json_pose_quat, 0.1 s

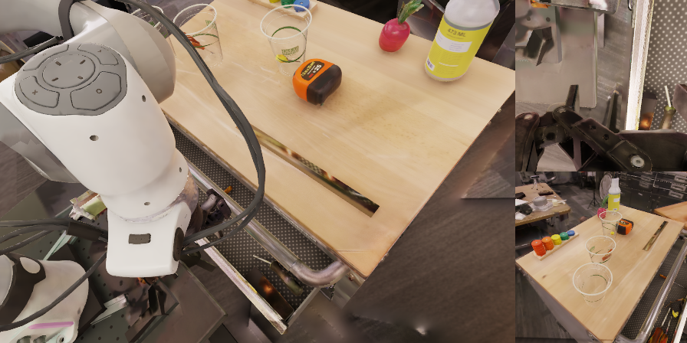R 255 -162 0, -18 0 -98, 98 3 -18, 87. Camera 320 -372 451, 20 46 -86, 71 -68 -20
{"arm": {"position": [0.255, -0.162, 0.000], "rotation": [0.067, -0.693, -0.715, 0.064], "gripper": 0.087}}

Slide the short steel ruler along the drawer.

{"arm": {"position": [0.254, -0.160, -0.023], "rotation": [0.050, -0.694, -0.716, 0.047]}}
